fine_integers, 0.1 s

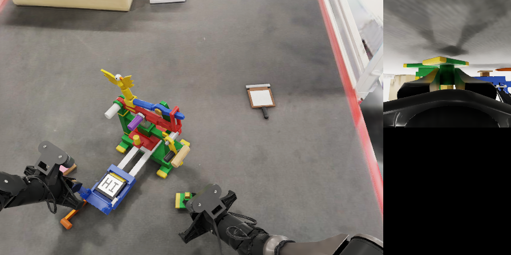R 307 -21 41, 60 57 -57, -70 72 -1, 22. L 335 269 76, 45 -28 -85, 53 85 1, 16. Camera 22 -23 795, 56 0 -83, 1 -100 0
30674,-2112,4103,-8346,20385,4210,2171,33504,26908,7565,7207,24890,-2016,1573

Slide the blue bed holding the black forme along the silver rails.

31075,-2403,3992,-7872,20348,4435,0,33497,26913,7556,7210,24890,-2015,0
